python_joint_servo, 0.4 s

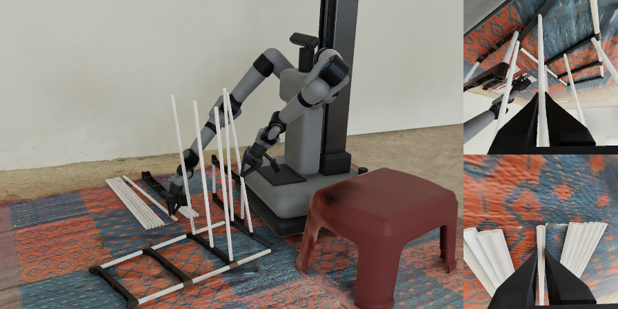R joints -41 6 -68 -32 -22 6 -35, 522 -130 22, 22 6 -97, 95 23 23, 11. L joints -91 62 -120 -128 -84 -6 -32, 294 116 267, 48 -18 -86, 37 93 1, 11. Camera 915 1701 966, -32 -88 -34, -94 34 0
right.servo_j([-0.720, 0.110, -1.192, -0.564, -0.384, 0.104, -0.606])
right.gripper.move(0.011)
left.servo_j([-1.594, 1.081, -2.094, -2.242, -1.458, -0.105, -0.554])
left.gripper.move(0.011)

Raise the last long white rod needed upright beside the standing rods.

right.servo_j([-0.956, 0.402, -1.423, -1.002, -0.045, 0.186, -0.617])
right.gripper.move(0.000)
left.servo_j([-1.491, 1.289, -2.220, -2.336, -1.808, 0.050, -0.557])
left.gripper.move(0.000)
